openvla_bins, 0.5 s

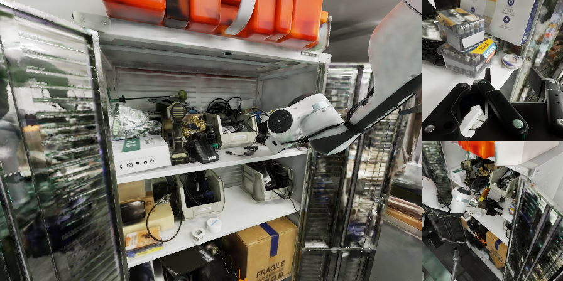R 374 3 759, 53 17 83, 83 6 -55, 54. Camera 545, 0 -98 -21

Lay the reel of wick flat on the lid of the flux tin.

145 138 135 132 132 129 162
